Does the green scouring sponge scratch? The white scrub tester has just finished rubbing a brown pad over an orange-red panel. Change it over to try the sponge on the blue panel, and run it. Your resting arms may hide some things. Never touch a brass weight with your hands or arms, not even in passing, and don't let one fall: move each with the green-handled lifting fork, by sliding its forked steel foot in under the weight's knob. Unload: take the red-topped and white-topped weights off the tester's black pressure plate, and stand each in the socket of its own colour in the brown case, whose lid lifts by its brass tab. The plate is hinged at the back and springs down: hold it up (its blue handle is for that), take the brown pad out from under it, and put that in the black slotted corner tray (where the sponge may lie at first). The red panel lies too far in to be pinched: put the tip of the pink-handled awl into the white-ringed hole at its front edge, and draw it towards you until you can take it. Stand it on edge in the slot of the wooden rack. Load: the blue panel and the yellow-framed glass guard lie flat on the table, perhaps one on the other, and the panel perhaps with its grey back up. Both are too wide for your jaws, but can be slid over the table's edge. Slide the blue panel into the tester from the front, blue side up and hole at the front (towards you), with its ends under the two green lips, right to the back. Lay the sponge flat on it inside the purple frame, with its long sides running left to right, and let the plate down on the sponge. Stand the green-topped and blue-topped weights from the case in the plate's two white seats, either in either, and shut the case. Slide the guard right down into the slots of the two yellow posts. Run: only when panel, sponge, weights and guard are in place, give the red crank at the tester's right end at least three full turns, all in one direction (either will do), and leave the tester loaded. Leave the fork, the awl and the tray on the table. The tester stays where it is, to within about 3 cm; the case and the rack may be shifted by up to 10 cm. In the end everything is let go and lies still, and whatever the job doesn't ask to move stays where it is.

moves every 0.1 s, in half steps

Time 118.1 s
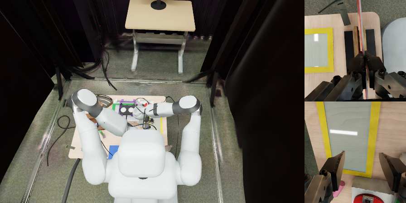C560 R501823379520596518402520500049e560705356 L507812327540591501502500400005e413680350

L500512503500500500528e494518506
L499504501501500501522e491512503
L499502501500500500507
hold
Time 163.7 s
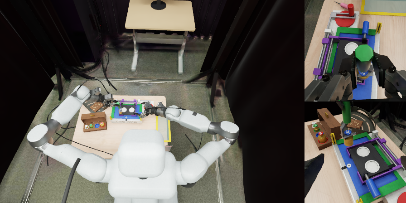C560 R475784394420548537542500591099e613727323 L443785402566574512517501401020e361712310

L542502523
L541504525500504500490e521518536
L549506531500506500490e528522546
L562506529500508497490
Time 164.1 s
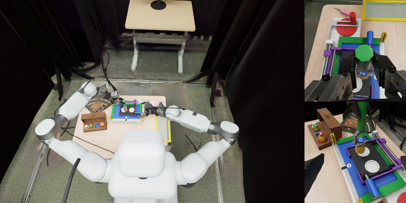C560 R475784394420548537542500591099e613727323 L453785407566574509513501401020e366715319

L542504523
L525516517500504500490
L520522514500506500490
L517524509
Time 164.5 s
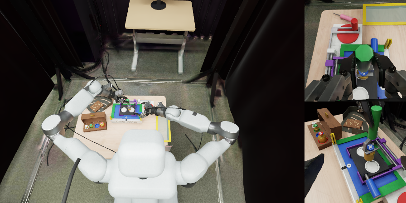C560 R475784394420548537542500591099e613727323 L459788411567574507509501400020e371716325

L511522506499504501490
L508518506
L508516506500504500490
L507516504
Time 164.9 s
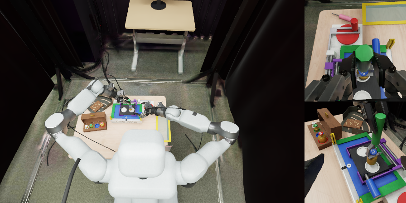C560 R475784394420548537542500591099e613727323 L462791412567574505506501400020e373718328

L507516504499502501490
L508516503500504500490
L506512503
L500508500
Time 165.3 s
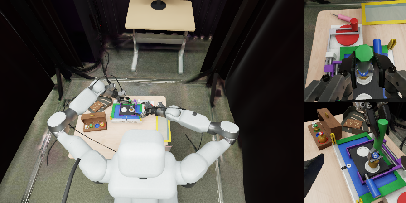C560 R475784394420548537542500591099e613727323 L463793413567574504504501400020e375719330

L499504499
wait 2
L499506499
L499512499499500501490
L500516500
L499516501
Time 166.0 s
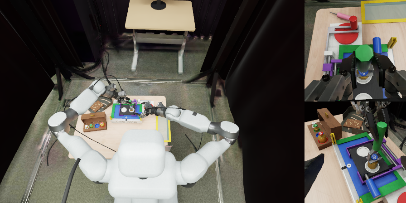C560 R475784394420548537542500591099e613727323 L463795412567574503504501400020e375719330

L499516501
L499516501
L500516500
L499516501
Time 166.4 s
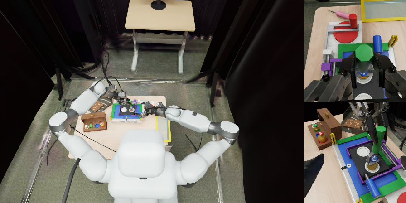C560 R475784394420548537542500591099e613727323 L463797412567574503504501400020e375720330

L499512501
L499508499
L499504487
L500504475
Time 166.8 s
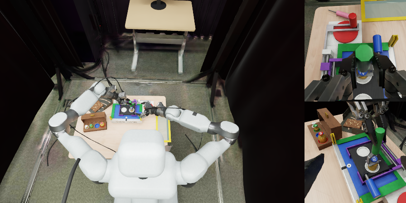C560 R475784394420548537542500591099e613727323 L463798411567574504505501400020e374720329

L501504466
L502504465
L501506458
L499506450
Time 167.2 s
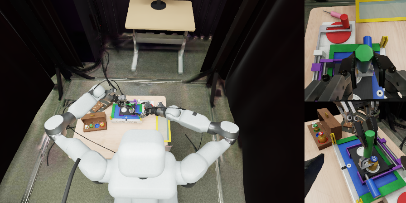C560 R475784394420548537542500591099e613727323 L463797405567574504505501400020e370719324

L475492454499496501490
L453478462499490501490
L448472478501488501490e464494440
L449482477503490500490e468500441
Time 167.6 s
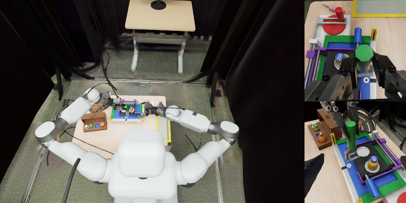C560 R475784394420548537542500591099e613727323 L455794398566575508511501401020e364718314

L444494471501492499490
L431504466499492501490
L455502479
L457502478500496500490
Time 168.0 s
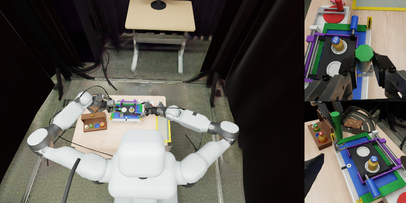C560 R475784394420548537542500591099e613727323 L444793393566575511515502401020e359717304

L445504472500494500490
L427508468497490500490
L458506477
L458506477500496500490
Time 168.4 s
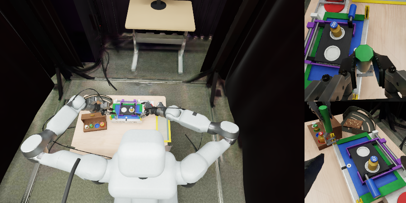C560 R475784394420548537542500591099e613727323 L433793389565574514520502402020e356715295

L447504471500494500490
L426508466499490501490
L455506477
L458506477497496500490
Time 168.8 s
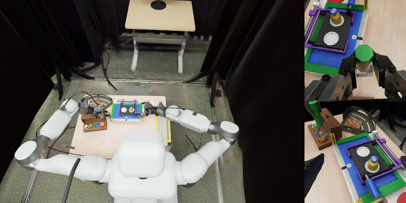C560 R475784394420548537542500591099e613727323 L423794384565574517524502403020e354713286

L447506471499496499490
L426508469500490500490
L451508478499492501490
L454506478499494501490
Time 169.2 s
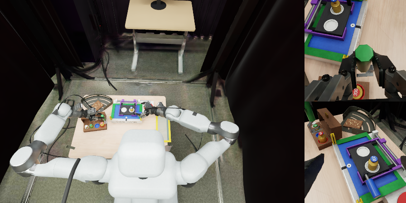C560 R475784394420548537542500591099e613727323 L412794379564574520528502404020e353712278

L445504472499494501490
L426508466497490500490
L451508478497494500490
L452510479499494501490
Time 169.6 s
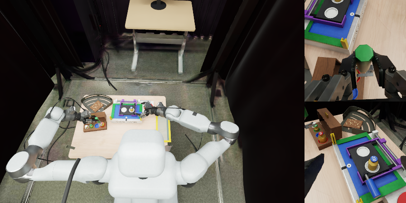C560 R475784394420548537542500591099e613727323 L402794375563574522532501405020e353710272

L442510475500492500490
L424514468499490501490
L451512478499492501490
L458524485500490500490
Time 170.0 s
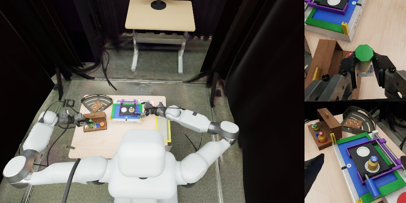C560 R475784394420548537542500591099e613727323 L391796371562574526537502407020e353709267

L452540485499488499490
L441550479496486501490
L459532487497490500490
L483532497500492500490
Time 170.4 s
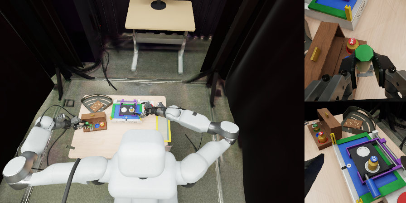C560 R475784394420548537542500591099e613727323 L383803369560574530543502410020e353708267

L493538504499492501490
L499540501497492500490
L499532501497494500490
L496528499497496500490
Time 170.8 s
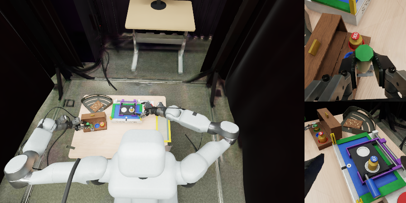C560 R475784394420548537542500591099e613727323 L383809370558574533547501412020e353709268

L497524500
L497522500500496500490
L497520500
L499518499499496501490
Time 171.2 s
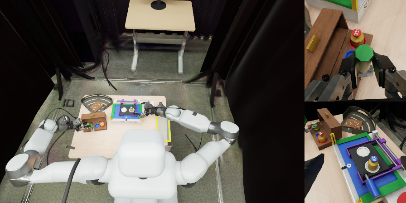C560 R475784394420548537542500591099e613727323 L382812371558574534549502413020e353709270

L499518501
L500514497
L500508497
L499504499
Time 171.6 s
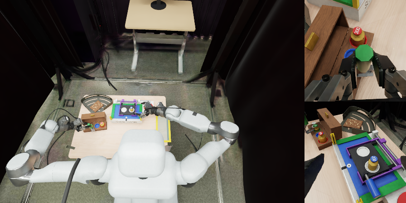C560 R475784394420548537542500591099e613727323 L383814371557575534550502413020e353710271

hold
hold
hold
L499502499
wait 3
L493502510500498497490
L484504521
L480504525
L481500527
